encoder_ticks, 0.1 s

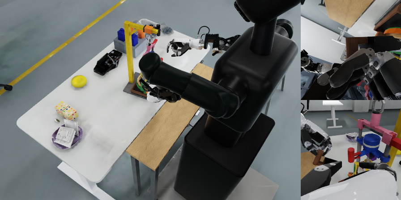R joints 23 -28 43 108 -79 -21 -27, 421 -68 265, 23 95 -22, 97 -24 2, 30, tips -15 119 192, -16 175 200, -26 128 150, -48 134 143, -69 139 137. L joints -103 21 55 -119 -33 44 -26, 344 81 186, 15 -94 -31, 87 28 -40, 18, tips 57 138 190, 60 179 201, 60 135 146, 80 139 136, 101 145 128. Camera -145 775 1143, 40 -48 -78, -77 -64 0
2312,1732,2540,3271,1153,1804,1743,30,-15,119,192,-16,175,200,-26,128,150,-48,134,143,-69,139,137,872,2292,2674,699,1677,2550,1749,18,57,138,190,60,179,201,60,135,146,80,139,136,101,145,128

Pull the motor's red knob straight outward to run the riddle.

2312,1732,2540,3271,1153,1804,1743,34,-15,119,192,-16,175,200,-26,128,150,-48,134,143,-69,139,137,864,2290,2683,689,1672,2549,1737,0,57,137,190,60,179,201,60,135,146,80,139,136,101,145,128
